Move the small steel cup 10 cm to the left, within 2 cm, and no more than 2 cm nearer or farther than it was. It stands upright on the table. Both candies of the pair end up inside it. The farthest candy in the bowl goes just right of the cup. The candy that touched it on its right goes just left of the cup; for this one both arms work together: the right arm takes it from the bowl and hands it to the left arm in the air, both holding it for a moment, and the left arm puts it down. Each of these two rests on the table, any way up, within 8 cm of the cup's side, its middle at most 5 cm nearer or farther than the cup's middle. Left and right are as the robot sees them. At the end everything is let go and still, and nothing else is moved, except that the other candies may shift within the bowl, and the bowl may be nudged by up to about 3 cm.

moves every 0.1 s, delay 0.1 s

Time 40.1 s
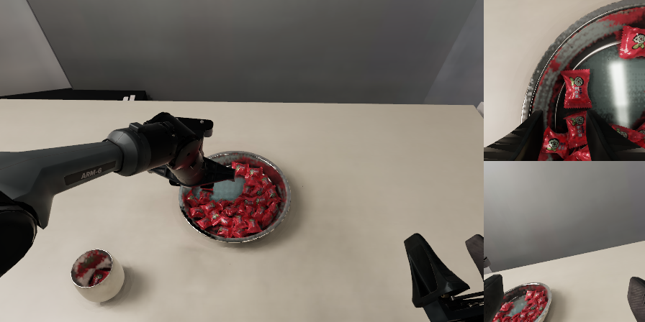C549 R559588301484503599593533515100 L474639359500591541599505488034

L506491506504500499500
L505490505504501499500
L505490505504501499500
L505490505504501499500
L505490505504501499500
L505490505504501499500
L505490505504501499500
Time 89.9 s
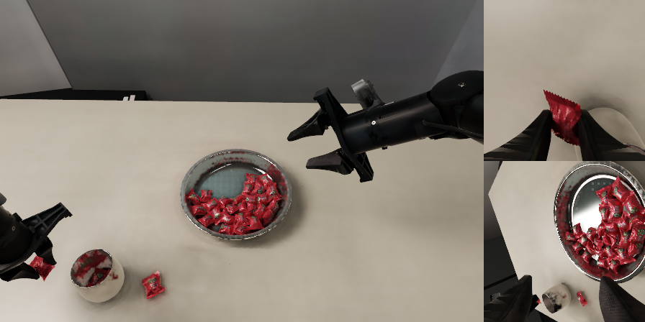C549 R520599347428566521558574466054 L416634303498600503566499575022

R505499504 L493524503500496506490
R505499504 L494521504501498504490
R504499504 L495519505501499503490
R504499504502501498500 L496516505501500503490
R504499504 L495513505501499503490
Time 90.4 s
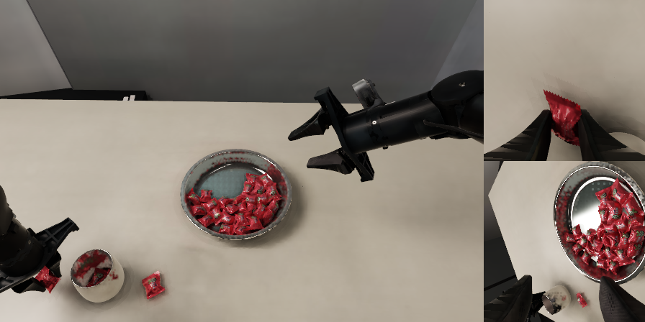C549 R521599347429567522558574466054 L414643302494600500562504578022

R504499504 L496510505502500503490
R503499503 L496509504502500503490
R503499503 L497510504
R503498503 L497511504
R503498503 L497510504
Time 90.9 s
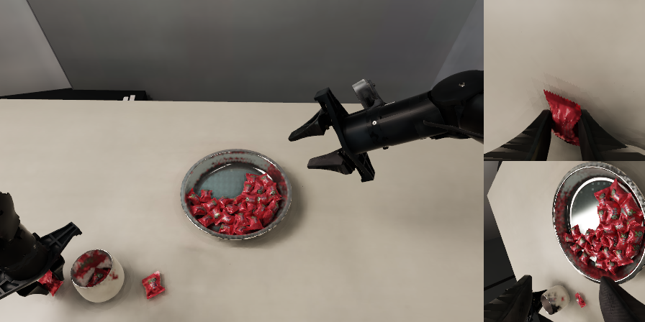C549 R521599347429567522559573466054 L414646302493600500561505579022

R503498503 L497507505
R503498503 L497504505
R502498503 L497503504
R502498503 L497502504
R502498503 L497502504
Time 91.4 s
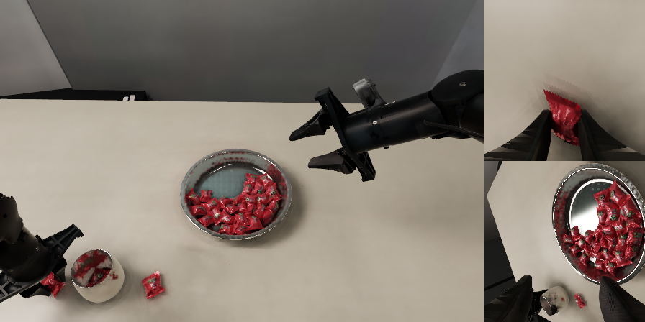C549 R521599348429567522559573467054 L414648302493600500561505579022

R501499502 L497502504
R501499502 L497502504
L497502504
L498502503
L499501502
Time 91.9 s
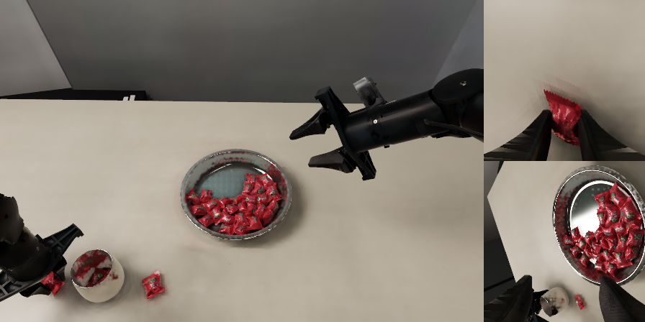C549 R521598348430567523559573467054 L413648303492600501562505579022

hold
hold
hold
L500501500500500500520
L500501500500500500520
L500500500500500500516
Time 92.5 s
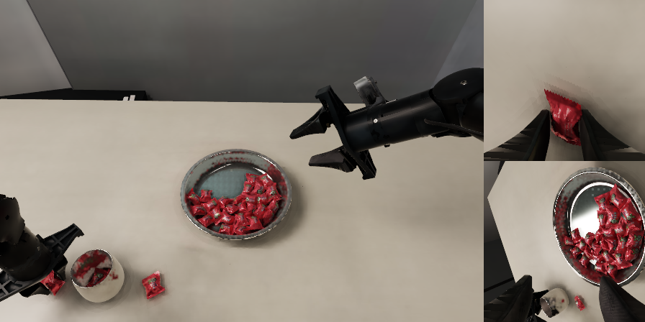C549 R522598348430567523560573467054 L413648303491600501562505579032

hold
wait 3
L499487500
L498475500
L496456499502503501500
L495443499504506503500
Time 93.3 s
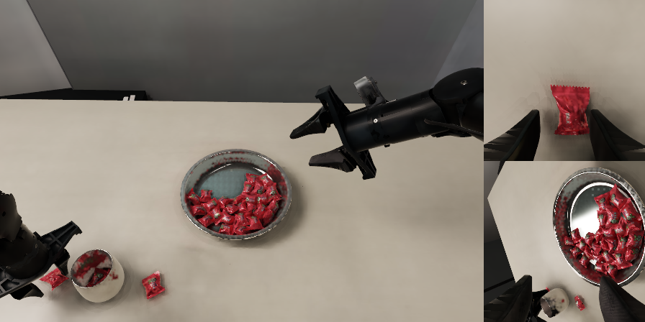C549 R522598348430567523559573467054 L413645303491600501562505579040

L495444497506512506500
L495450495507515508500
L496458494508518510500
L496462494509518510500
L497468495509516509500
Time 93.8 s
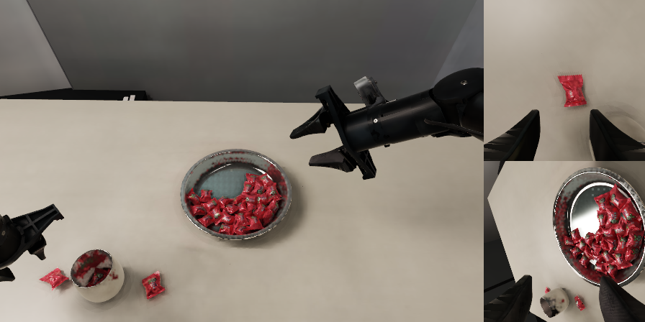C549 R522598348430567523559573467054 L411626303484598513573503568040

L497472496508514508500
L498481498505509505500
L499488500502505503500
L499492501501503501500
L499493501
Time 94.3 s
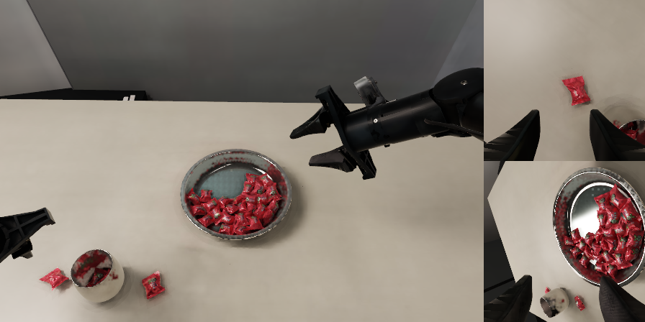C549 R522598348430567523559573467054 L410619302479595522582505557040

L499494501
L499494500
L499494500
L499494500
L499494501
L499494501
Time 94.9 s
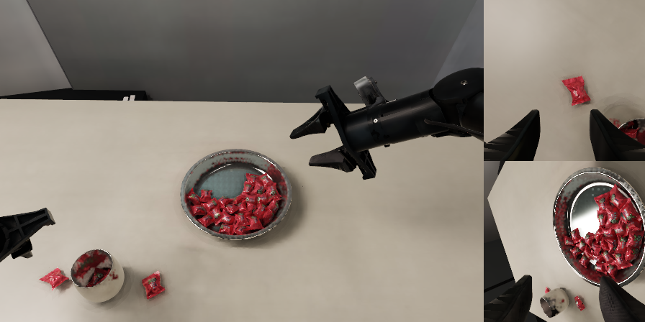C549 R522598348430567523559573467054 L410618302479595522583505556040

L500496501
L500496500
L500496500
L500497500
L500497500
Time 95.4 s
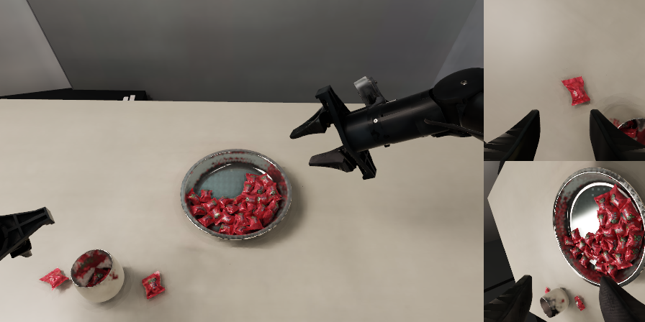C549 R522598348430567523559573467054 L410618302479595522583505556040

L499497500
L499497500
L500497500
L500497500
L500497500
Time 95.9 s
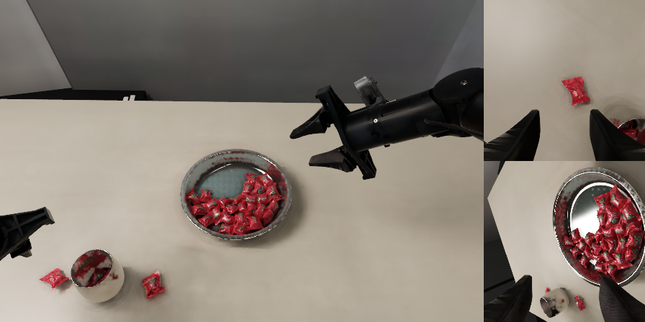C549 R522598348430567523559573467054 L410618302479595522583505556040

L499497500
L499497500
L500497500
L500497500
L500497500
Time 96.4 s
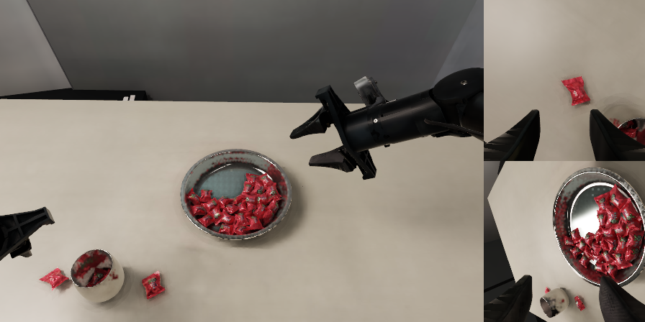C549 R522598348430567523559573467054 L410618302479595522583505556040

L500497500
L500497500
L499497500
L499497500
L499497500
L500497500
L500497500
L500497500
L500497500
L500497501
done
